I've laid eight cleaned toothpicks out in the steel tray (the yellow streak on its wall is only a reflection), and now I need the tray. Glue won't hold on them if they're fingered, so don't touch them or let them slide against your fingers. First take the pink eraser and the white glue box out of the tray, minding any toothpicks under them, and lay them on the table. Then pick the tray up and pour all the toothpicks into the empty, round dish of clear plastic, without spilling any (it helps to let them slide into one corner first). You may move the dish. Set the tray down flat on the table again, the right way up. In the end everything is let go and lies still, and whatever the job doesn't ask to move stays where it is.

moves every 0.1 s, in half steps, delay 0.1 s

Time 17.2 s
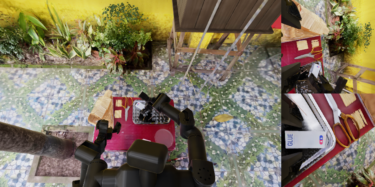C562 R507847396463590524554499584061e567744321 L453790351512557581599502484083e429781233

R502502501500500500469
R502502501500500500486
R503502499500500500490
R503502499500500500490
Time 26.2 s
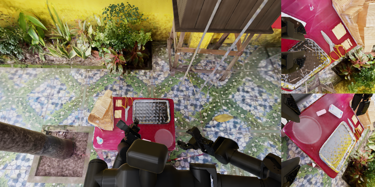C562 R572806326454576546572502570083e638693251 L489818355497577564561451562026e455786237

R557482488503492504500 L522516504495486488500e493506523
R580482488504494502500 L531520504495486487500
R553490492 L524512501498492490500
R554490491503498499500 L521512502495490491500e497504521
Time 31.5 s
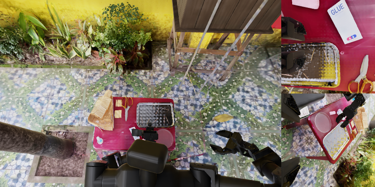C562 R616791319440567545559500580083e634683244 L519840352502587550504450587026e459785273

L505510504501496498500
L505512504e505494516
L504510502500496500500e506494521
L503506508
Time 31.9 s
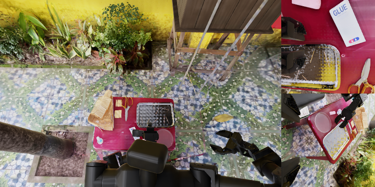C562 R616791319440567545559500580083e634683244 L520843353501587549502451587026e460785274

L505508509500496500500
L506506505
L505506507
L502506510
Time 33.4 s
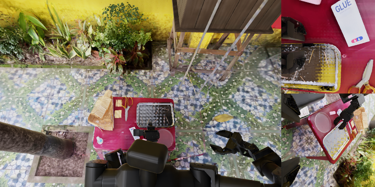C562 R616791319440567545559500580083e634683244 L521846355500587550500450587026e462784277

L500506504502498501474
L499506502502498501482
L498506499500500500490
L499506497500500500490
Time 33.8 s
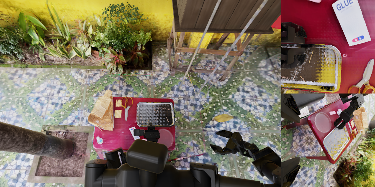C562 R616791319440567545559500580083e634683244 L521847356500586551499449586011e462783279

L497506496498500499490
L496506494
L496506494
L496506494
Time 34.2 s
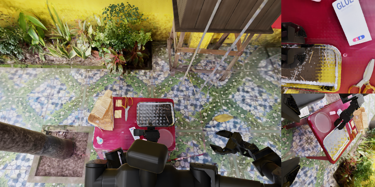C562 R616791319440567545559500580083e634683244 L522847356500586551499449586011e462783278

L498506495
L498506495
L498506495
L498496490513500502490
L497488487528500502490
L499480488536500500490
L503472495537500498490
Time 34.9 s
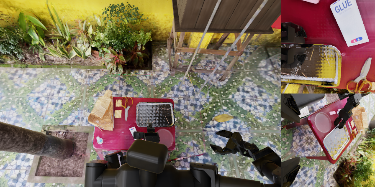C562 R616791319440567545559500580083e634683244 L521846355499579561500439579010e462785274

L504458502536500500490
L505448504538500501491
L505436513538500499492e502506454
L504432515534502499493e502504459
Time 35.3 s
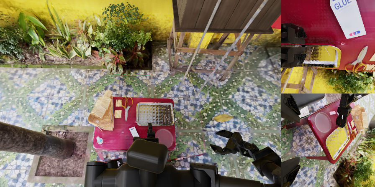C562 R616791319440567545559500580083e634683244 L520837356499560580500420560007e461787265

L504438520525500499494
L504446520519500498495
L502446523513500497495
L502446523507500499500
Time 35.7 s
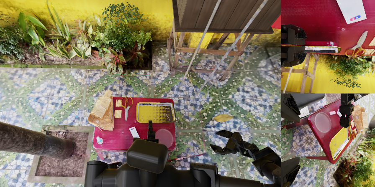C562 R616791319440567545559500580083e634683244 L521828359500548588500412548004e461787261

L495442529504504500497
L490438529503508499497e466500524
L480444537503514499498e443500525
L474452543503518499498
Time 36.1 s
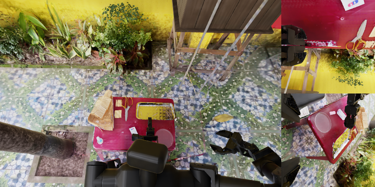C562 R616791319440567545559500580083e634683244 L520820363504549587502413549002e455787265

L458462549507524499498
L451470545507530499498
L439476534506532501498
L437470529508536502498
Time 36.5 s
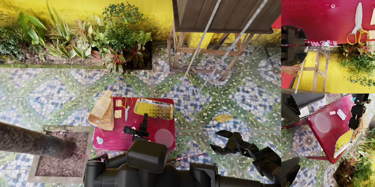C562 R616791319440567545559500580083e634683244 L512817369520549585512413548002e434784269

L437470520508536502498
L435472515510536503498
L443472508510536503498
L445472504510536503498
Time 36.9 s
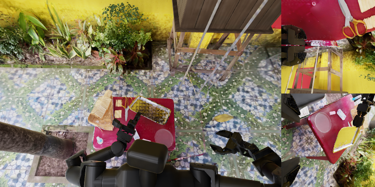C562 R616791319440567545559500580083e634683244 L500816371541547578525412541002e409772270

L451472500513536502498e422426495
L452474499512536503498e437430496
L455478491512536503498
L460478487513536504498
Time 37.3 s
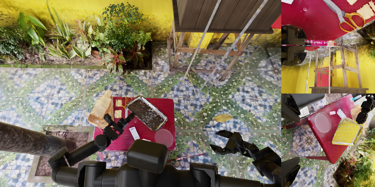C562 R616791319440567545559500580083e634683244 L490814368560544566535411528002e393757270

L467476486516536503498
L471476481516536503498
L478474476518536504498
L484474474521534503498
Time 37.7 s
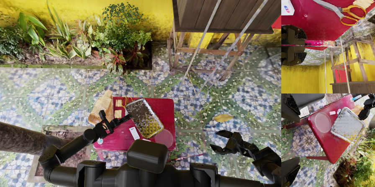C562 R616791319440567545559500580083e634683244 L484811363575541552543410509002e387747271

L495472478523526502498
L502474483523516502498
L512474486524512501498
L516478486524510501498
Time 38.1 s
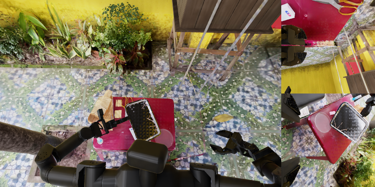C562 R616791319440567545559500580083e634683244 L482807359581535546545411489002e385743271

L515480487519508503498
L515480487517506502498
L512482493513504502498
L512486493509504500498
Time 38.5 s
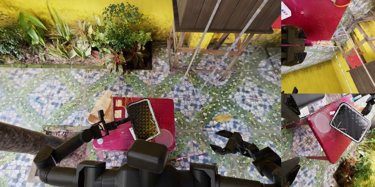C562 R616791319440567545559500580083e634683244 L484805357583532546546415476002e384742270

L511488496506504501498
L509486495506504501498
L509486495506504501498
L511486496507502499498
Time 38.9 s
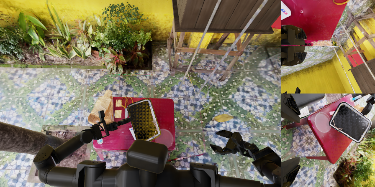C562 R616791319440567545559500580083e634683244 L484804356583532546547416472002e384741269

L511484496507502499498
L510486494507504499498
L509486495507504499498
L511486496506502501498
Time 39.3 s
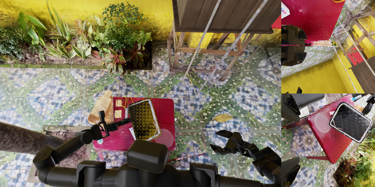C562 R616791319440567545559500580083e634683244 L485803355583531546547418469002e384741269

L512484495506502501498
L512484495506504501498
L509486495506504501498
L511486496508502502498
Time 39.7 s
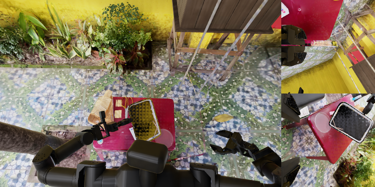C562 R616791319440567545559500580083e634683244 L486802354583531546548419466002e383740268

L513480495510504503498
L516478490510504503498
L526466488515506510498
L538454485520508514498
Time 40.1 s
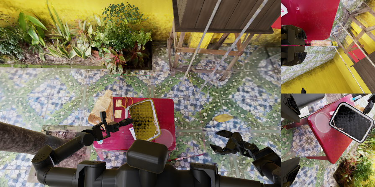C562 R616791319440567545559500580083e634683244 L487800353583531546551423461002e383739268

L550442489519512516498
L554436495517510520498
L559434498515510523498
L566432497514512522498
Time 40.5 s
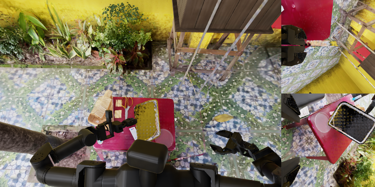C562 R616791319440567545559500580083e634683244 L495793351580540545560436452002e383738270

L546448502511508510498e514522520
L522466504507504499498e508516506
L505490503
L504494500
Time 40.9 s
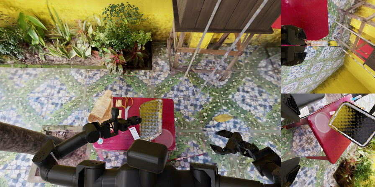C562 R616791319440567545559500580083e634683244 L502786351578544544562443447002e384740273

L505490503
L506490501
L504492500
L503494499
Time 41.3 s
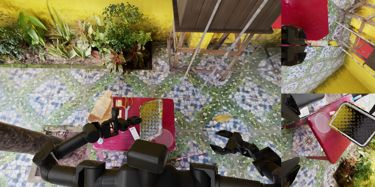C562 R616791319440567545559500580083e634683244 L502786351579544544562443446002e384740273

L502496501
hold
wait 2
L518488500503504508498
L537478498506506514498
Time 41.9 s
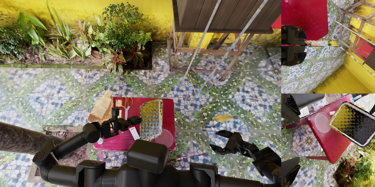C562 R616791319440567545559500580083e634683244 L502786351578545544562444446002e385741274

L557464492511512519498
L565462490512514521498
L553470492510510516498
L554472489510512516498
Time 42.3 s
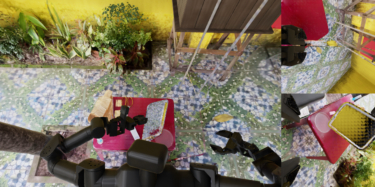C562 R616791319440567545559500580083e634683244 L512780350575552542565456438002e391746284

L559480484511516523498
L554478486510514516498
L550480484513514515498e553514555
L553488475516518521498
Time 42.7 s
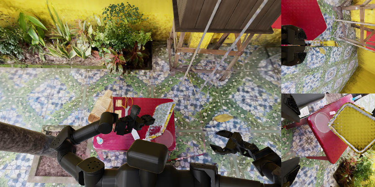C562 R616791319440567545559500580083e634683244 L523776347571558539564469430002e401749296

L544488475511514514498
L530492479511512510498
L528498476514514513498
L527496471514514512498
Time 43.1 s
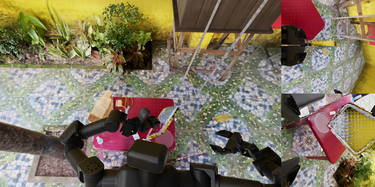C562 R616791319440567545559500580083e634683244 L531774343569562538559482421002e409750304

L519496476512510508498
L511502483508506506498
L510502485506506505498
L507502486506506505498
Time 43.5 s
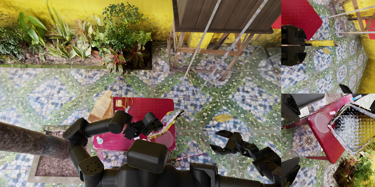C562 R616791319440567545559500580083e634683244 L535773338569562538554490417002e414749308

L507502486507506504498
L507502486509506504498
L508504484506506505498
L508504484506506505498
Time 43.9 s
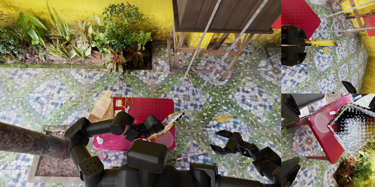C562 R616791319440567545559500580083e634683244 L537772335569562538551496414002e416749309

L505504485506506505498
L505504485508506506498
L506502487509506504498
L507502486507506504498
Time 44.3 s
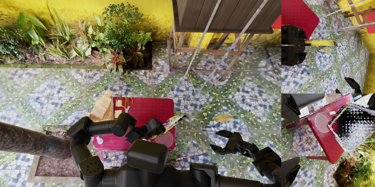C562 R616791319440567545559500580083e634683244 L538772332569562538548501412002e418749311

L505504485506506505498
L505506485506506505498
L505504485506506505498e514508503
L504504487508506506498
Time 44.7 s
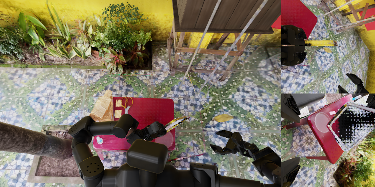C562 R616791319440567545559500580083e634683244 L540773329569562538544506410002e420749312

L505504485507506504498
L506506483507506504498
L506506483506506505498
L505504476510508507498
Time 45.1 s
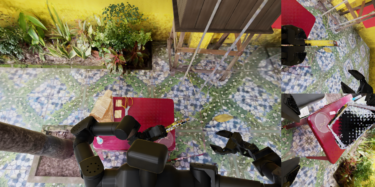C562 R616791319440567545559500580083e634683244 L541773326569562538540511409002e423750313

L503500475511510505498
L504500478509508504498
L501498485509506504498
L500498487507506504498
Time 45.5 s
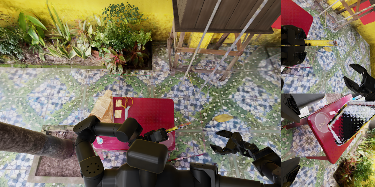C562 R616791319440567545559500580083e634683244 L542772322569562538534518408002e425749314

L500498487505504503498
L499498488507504504498
L500498487507504504498
L499498488505504503498
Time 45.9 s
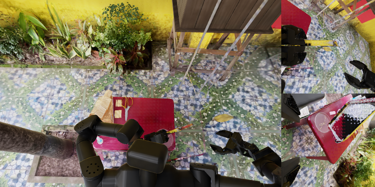C562 R616791319440567545559500580083e634683244 L543771319569561538531522408002e427749315

L498500495
hold
L497504501
L497504501
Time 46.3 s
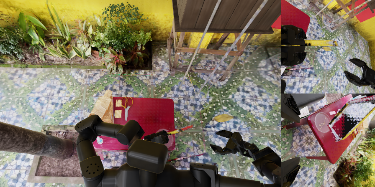C562 R616791319440567545559500580083e634683244 L543771318570561538529524407002e427748316

L497504501
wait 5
L497490519493494496498
L494480535485488495498
L487470558478480489498
L483466567475476488498
L486478547484482492498
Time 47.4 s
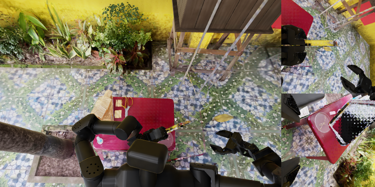C562 R616791319440567545559500580083e634683244 L541768325569562537538512408002e424747315

L483484543484484492498
L477482551478480487498
L463486571474474485498
L459496565472474484498
